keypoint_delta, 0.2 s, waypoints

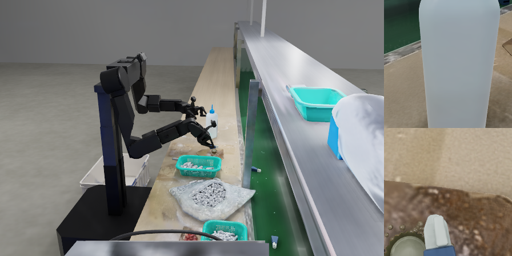R 110 728 1714, 68 74 5, 7 0 -100, 23. L 58 682 2085, 65 14 -74, -75 -1 -66, 95. Camera 788, 0 34 94, 100 0 0

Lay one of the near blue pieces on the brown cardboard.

R450514513505497476501498522 L500500500497500497503500503
